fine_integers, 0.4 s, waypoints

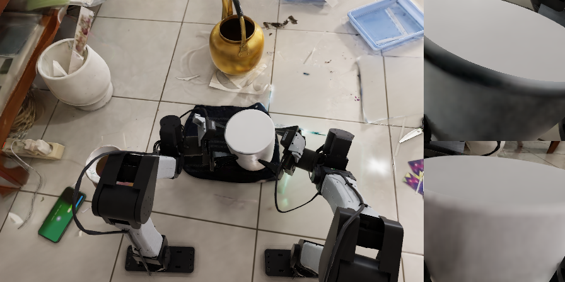R 306 -113 129, 45 86 -23, 89 -43 13, 98. L 319 -6 117, 11 -99 -10, -95 -14 29, 98. Camera 0 -11 861, 40 8 -91, 3 -100 -7
30580,-11301,12907,-17206,-12035,-14743,9820,31920,-567,11662,14854,-9745,10313,9820

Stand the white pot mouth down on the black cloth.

28714,-9577,12101,-16164,-12195,-14291,9820,29523,-2631,11833,13737,-10553,9807,9820
